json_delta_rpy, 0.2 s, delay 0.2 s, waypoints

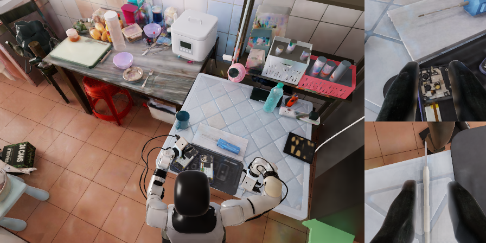R 174 -272 61, -29 22 -93, 57 82 2, 26. L 400 4 76, 54 -72 -44, -80 -60 -1, 27. Camera -160 27 1158, 55 1 -83, -1 -100 -2

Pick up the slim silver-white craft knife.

{"right": {"position": {"x": -2.3, "y": -4.8, "z": -5.4}, "rotation": {"roll": -1.6, "pitch": -0.4, "yaw": 2.0}, "grip": 0.31}, "left": {"position": {"x": 0.2, "y": -0.9, "z": 0.3}, "rotation": {"roll": 0.2, "pitch": -0.3, "yaw": 0.0}, "grip": 0.32}}
